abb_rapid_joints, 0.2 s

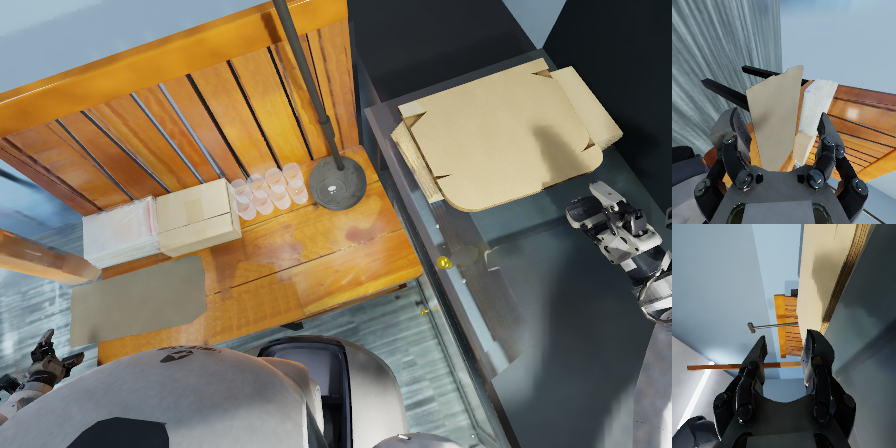R joints -129 -34 136 -86 60 1 55, 406 -523 418, 89 45 -4, -3 -2 -100, 48. L joints 134 -52 -95 -57 -59 -24 -17, 133 651 56, 76 31 -57, 54 21 82, 95. Camera 139 -200 989, 34 13 -93, 6 -99 -12
T_ROB_R: MoveAbsJ [-128.7,-34.3,136.0,-85.7,59.5,0.5,55.3], vmax, fine, tool0;
T_ROB_R: g_MoveTo 47.6;
T_ROB_L: MoveAbsJ [134.4,-52.1,-94.8,-57.3,-58.5,-24.4,-17.4], vmax, fine, tool0;
T_ROB_L: g_MoveTo 95.0;

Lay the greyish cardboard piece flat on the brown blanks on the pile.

T_ROB_R: g_MoveTo 48.1;
T_ROB_L: MoveAbsJ [122.3,-55.6,-90.8,-41.7,-56.8,-27.8,-23.4], vmax, fine, tool0;
T_ROB_L: g_MoveTo 78.9;
